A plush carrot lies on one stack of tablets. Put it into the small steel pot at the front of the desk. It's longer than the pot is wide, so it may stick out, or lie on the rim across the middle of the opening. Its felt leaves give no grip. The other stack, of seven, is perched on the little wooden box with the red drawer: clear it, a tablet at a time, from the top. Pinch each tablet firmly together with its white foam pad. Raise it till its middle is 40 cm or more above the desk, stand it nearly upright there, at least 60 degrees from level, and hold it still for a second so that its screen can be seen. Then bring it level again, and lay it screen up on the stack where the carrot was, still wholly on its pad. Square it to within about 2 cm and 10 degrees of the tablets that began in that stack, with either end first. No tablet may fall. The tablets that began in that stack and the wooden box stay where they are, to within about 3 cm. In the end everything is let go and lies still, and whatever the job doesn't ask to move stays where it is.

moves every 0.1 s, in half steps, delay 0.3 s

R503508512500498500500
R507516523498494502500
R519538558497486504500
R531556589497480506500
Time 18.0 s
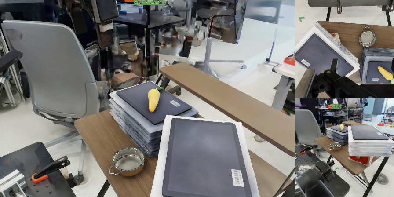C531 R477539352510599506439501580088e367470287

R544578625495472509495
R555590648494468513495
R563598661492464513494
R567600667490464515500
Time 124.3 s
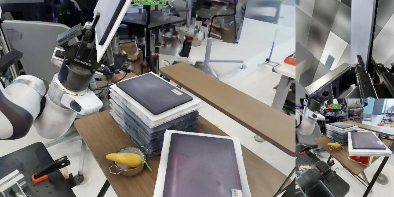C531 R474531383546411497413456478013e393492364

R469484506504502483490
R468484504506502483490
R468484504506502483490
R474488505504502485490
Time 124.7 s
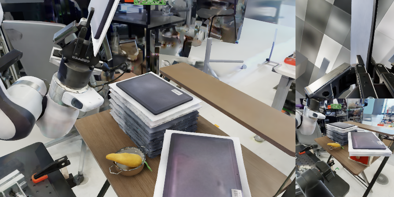C531 R473530383543410497412459477013e392493365

R485494506501500492490
R495498505
hold
R502498498
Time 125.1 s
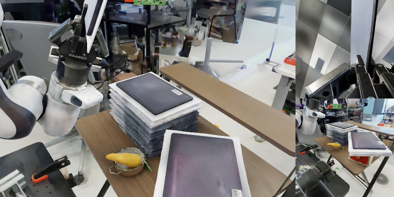C531 R469528384537407495409465477013e391495366

R501498496
R501498496
hold
hold
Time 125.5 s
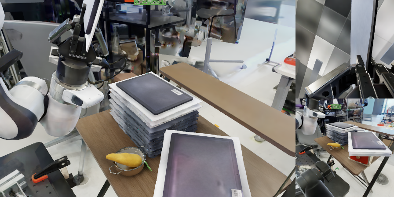C531 R469528384536407495409466477013e391495367

hold
hold
hold
hold
hold
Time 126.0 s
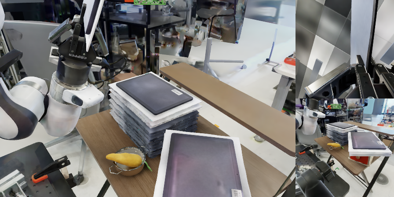C531 R469528384536407495409466477013e391495367

hold
hold
hold
hold
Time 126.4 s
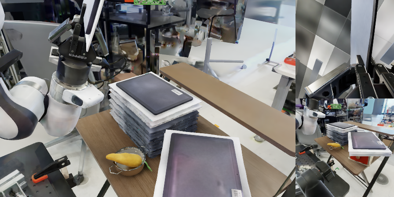C531 R469528384536407495409466477013e391495367

hold
hold
hold
R501502504
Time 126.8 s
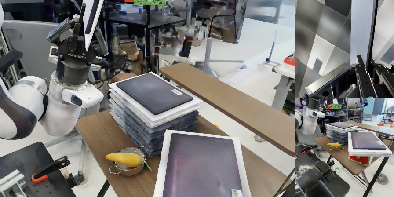C531 R469528384536407495409466477013e391495366

R509506509499498504490
R518510514497498508490
R540524529495492521490
R560534545490488534490
R575552563483484544490
R582562574480484553490
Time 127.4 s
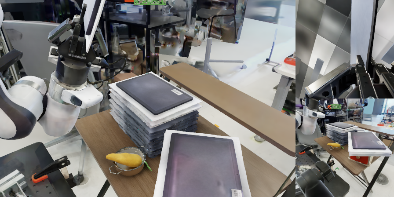C531 R471529384539408496410463476013e391494366

R579576583477482555490
R574584587475482556490
R562594591471482556490
R554600592469482554490
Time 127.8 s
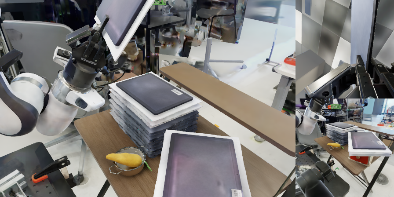C531 R482539394561421506425441470013e391491363

R540608592466482553490
R530614591466480551490
R516620591464480549490
R505626590462480549490
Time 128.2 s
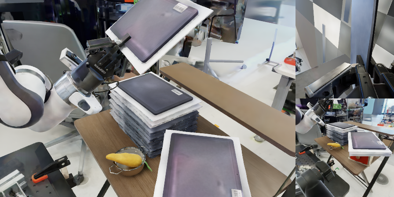C531 R491555408580444523450418472013e393487359

R495626587462480547490
R491626586461480543490
R491616574462484537490
R494608561464486533490
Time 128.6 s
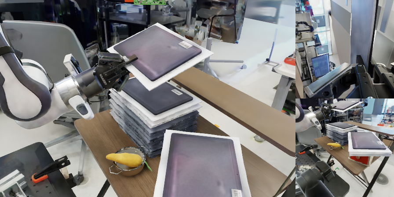C531 R491575419588473539479404482013e394485356

R504590546469490526490
R511578537472492520490
R516564528477496513490
R517558524479496509490
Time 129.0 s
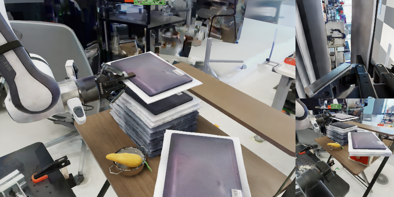C531 R488592427588499547501400495013e396485356

R515548520482496504490
R512542519484496502490
R512532519486496500490
R510526519488494500490
